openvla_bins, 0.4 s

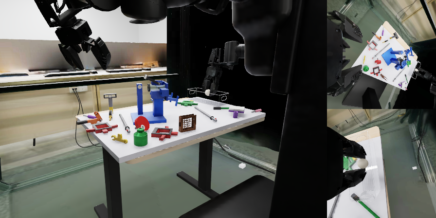R 277 -97 1321, -20 93 32, 47 38 -80, 38. L -225 -122 695, 23 71 67, 92 6 -38, 82. Camera 313, 0 -96 -26

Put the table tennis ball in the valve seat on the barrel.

129 87 121 152 75 121 0 128 128 128 128 128 128 255
